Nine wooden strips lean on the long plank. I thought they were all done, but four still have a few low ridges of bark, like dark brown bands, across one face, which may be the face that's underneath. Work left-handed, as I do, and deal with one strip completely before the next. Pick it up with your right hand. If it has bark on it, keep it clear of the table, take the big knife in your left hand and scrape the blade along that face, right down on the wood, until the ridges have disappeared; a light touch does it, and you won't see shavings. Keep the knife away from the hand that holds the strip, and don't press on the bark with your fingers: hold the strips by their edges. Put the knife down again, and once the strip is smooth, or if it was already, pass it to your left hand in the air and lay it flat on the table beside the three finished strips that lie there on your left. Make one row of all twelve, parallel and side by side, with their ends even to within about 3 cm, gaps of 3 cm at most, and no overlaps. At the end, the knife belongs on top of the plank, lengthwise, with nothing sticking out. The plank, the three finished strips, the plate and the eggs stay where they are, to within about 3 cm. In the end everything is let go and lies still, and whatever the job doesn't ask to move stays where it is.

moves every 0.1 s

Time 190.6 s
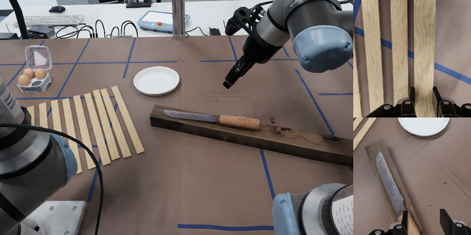C546 R536607384467591527563500578046 L346644374500600500408500460023

L493529497500501500507
L497516499500500500507
L499507500500500500507
L499491500
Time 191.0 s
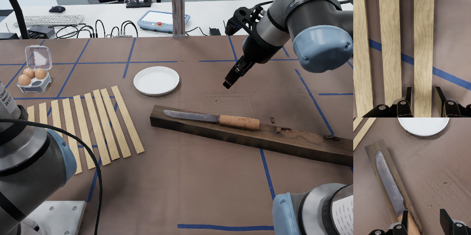C546 R536607384467591527563500578046 L345650373500600500408500461031

L500476500
L500455500
L499437501
L499433501
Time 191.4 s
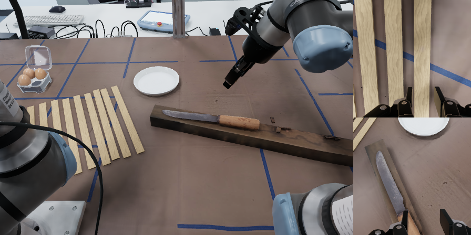C546 R536607384467591527563500578046 L345642373500600500408500460030

L500434500
L500450500
L500466500
L500479500
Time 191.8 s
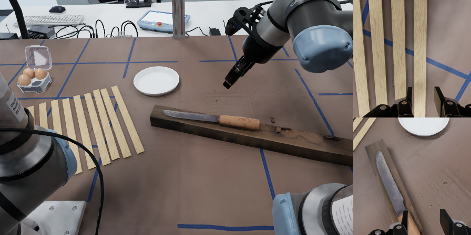C546 R536607384467591527563500578046 L344630373500600500408500460030

L500488500
L500492500
L500495500
L500496500
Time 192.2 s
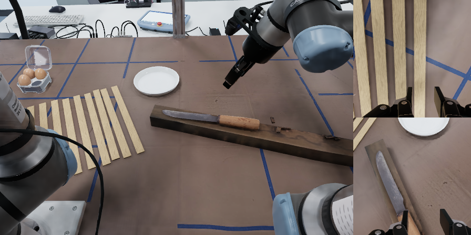C546 R536607384467591527563500578046 L344628373500600500408500461030

L500497500
hold
hold
hold
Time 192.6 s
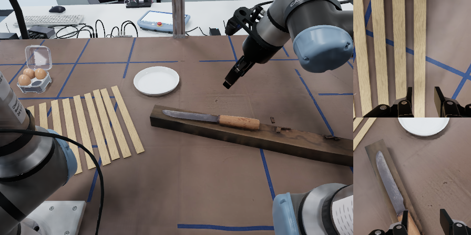C546 R536607384467591527562500578046 L344627373500600500408500461030

hold
hold
hold
hold
